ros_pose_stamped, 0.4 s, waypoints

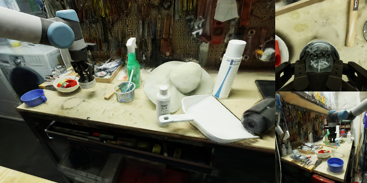R 536 -150 103, 0 -1 -100, -26 -97 1, 45. Camera -20 -600 443, 79 27 -55, 27 -96 -7
pose: {position: {x: 0.5358, y: -0.1495, z: 0.1026}, orientation: {x: 0.992, y: -0.130, z: 0.001, w: 0.003}}
gripper: {position: 0.0454}

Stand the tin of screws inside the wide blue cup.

pose: {position: {x: 0.5342, y: -0.1455, z: 0.1072}, orientation: {x: 0.992, y: -0.128, z: 0.001, w: 0.002}}
gripper: {position: 0.0850}
